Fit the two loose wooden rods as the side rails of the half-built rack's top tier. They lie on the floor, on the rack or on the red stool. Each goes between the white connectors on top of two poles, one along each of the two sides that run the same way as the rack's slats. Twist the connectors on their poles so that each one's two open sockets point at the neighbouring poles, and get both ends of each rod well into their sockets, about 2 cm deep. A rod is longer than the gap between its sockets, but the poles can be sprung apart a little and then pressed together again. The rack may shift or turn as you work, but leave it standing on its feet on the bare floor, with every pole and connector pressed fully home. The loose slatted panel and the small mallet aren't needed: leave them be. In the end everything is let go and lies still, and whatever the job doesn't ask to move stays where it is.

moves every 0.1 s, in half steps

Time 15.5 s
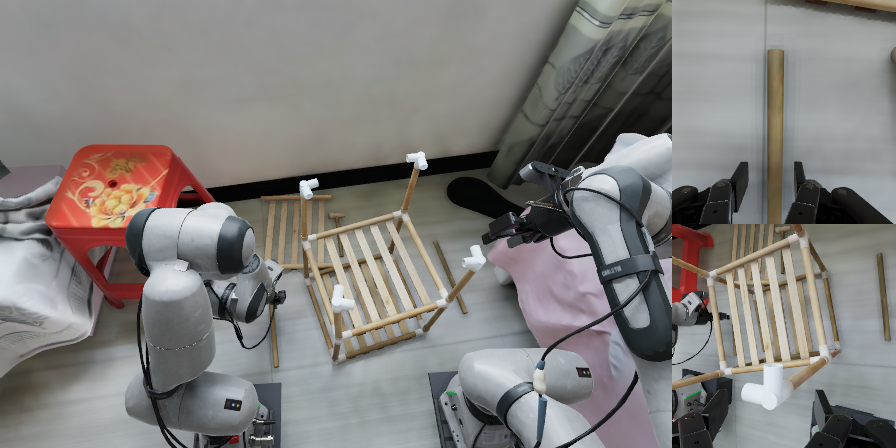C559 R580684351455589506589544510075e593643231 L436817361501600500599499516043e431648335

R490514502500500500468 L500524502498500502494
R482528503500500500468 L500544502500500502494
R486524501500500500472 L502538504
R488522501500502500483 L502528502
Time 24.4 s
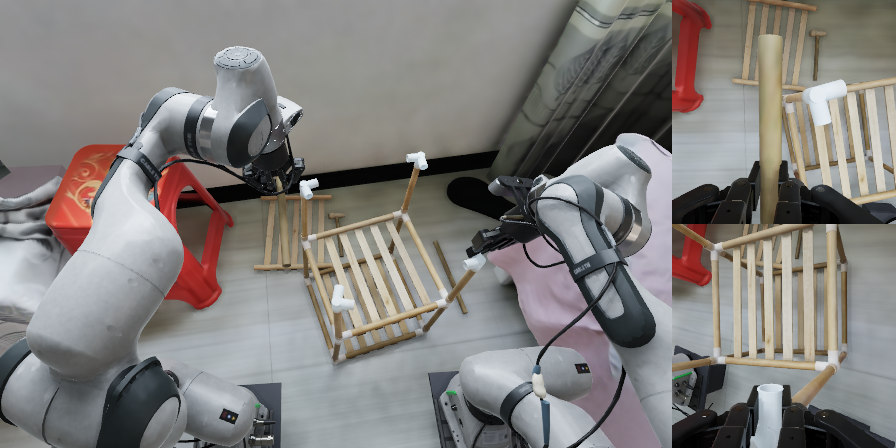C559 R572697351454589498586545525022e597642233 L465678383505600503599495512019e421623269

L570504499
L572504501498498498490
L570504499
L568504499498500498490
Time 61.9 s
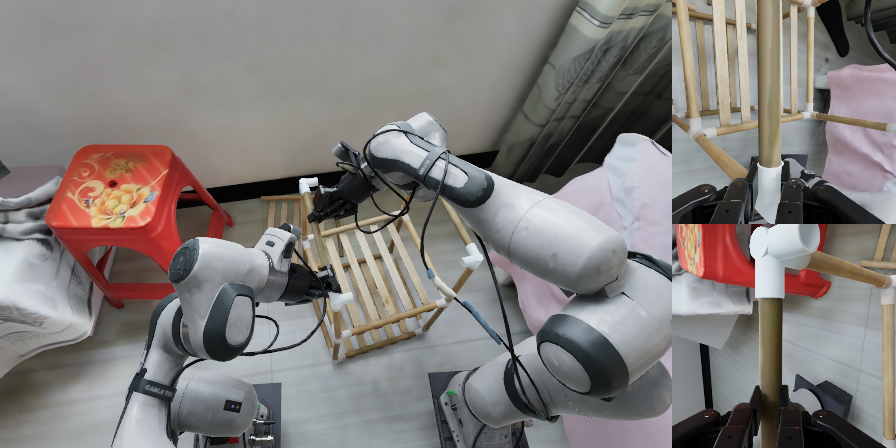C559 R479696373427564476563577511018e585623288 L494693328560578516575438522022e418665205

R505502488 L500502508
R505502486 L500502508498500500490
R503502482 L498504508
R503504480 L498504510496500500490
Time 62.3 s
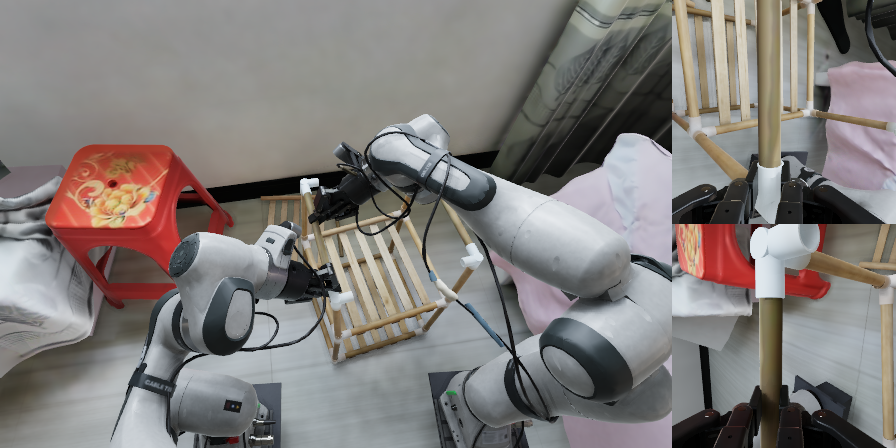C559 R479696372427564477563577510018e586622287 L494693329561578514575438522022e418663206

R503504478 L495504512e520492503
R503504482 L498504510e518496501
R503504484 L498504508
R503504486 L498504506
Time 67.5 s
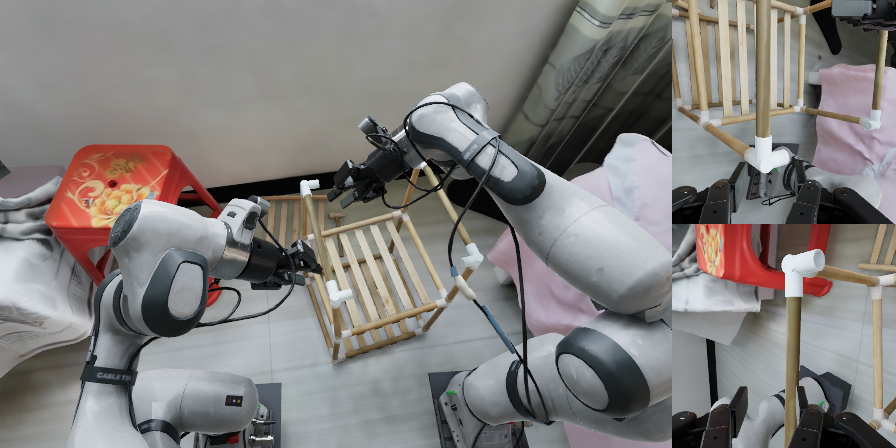C559 R493677374426563476563577511045e590623281 L482672329562577512574437524044e421659208

R506492502 L494490500
R498514500 L500508502
R498506502
hold
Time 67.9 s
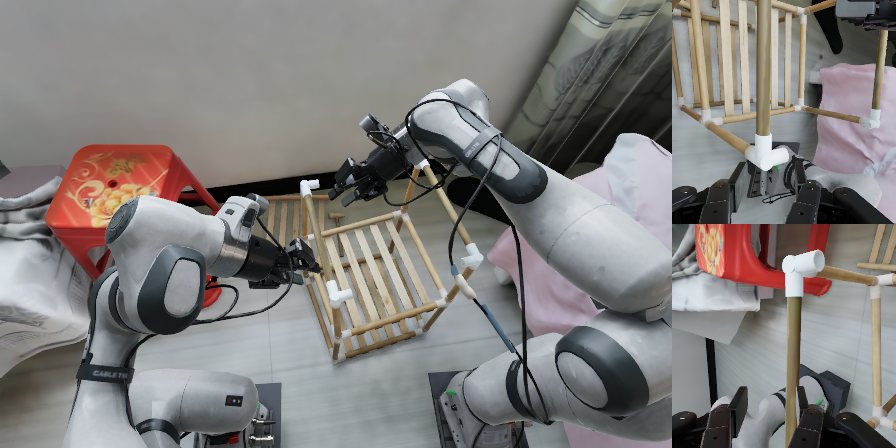C559 R493677374427563476563577511045e590623281 L482672329562578512574437524044e421658209

hold
hold
hold
hold
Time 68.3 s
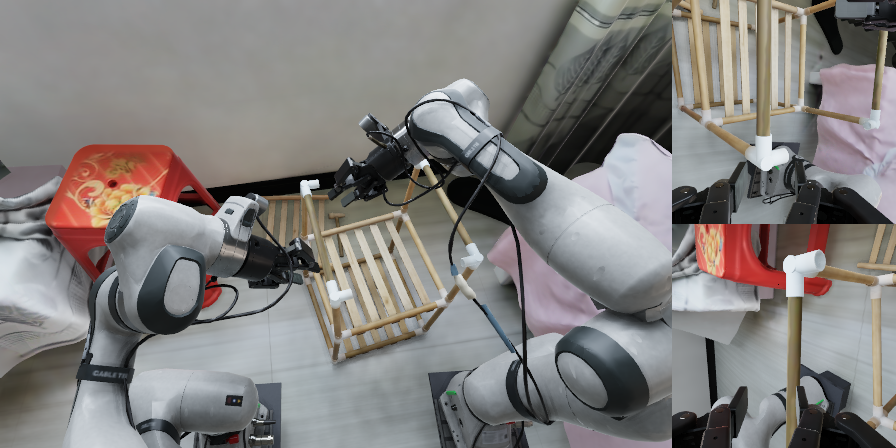C559 R493677374427563476563577511045e590623281 L482672329562578512574437524044e421658209

hold
hold
hold
hold
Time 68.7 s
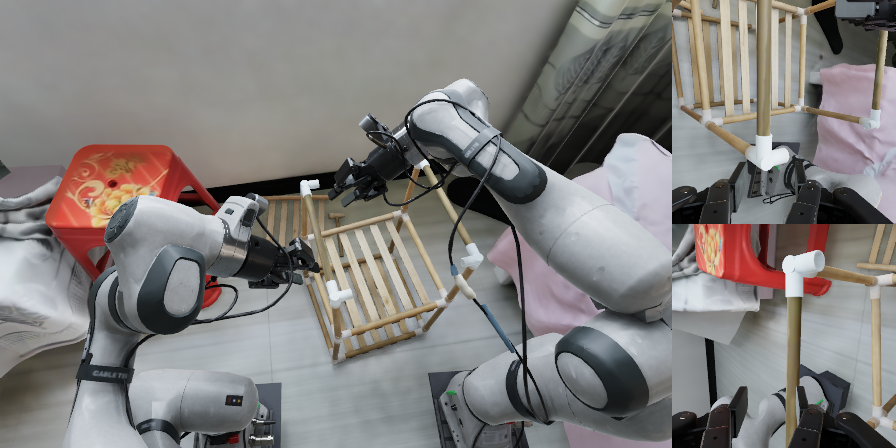C559 R493677374427564476563577511045e590623281 L482672329562578512574438524044e422658209

hold
hold
hold
hold
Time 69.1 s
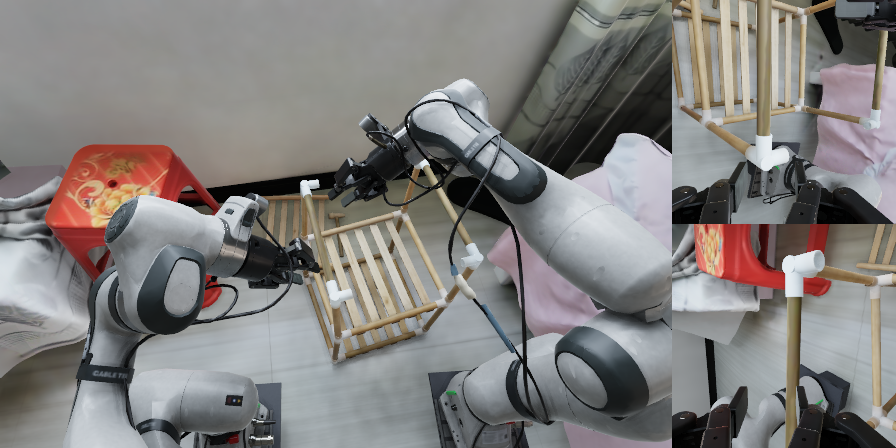C559 R493677374427564476563577511045e590623281 L482672329562578512574438524044e422658209

done
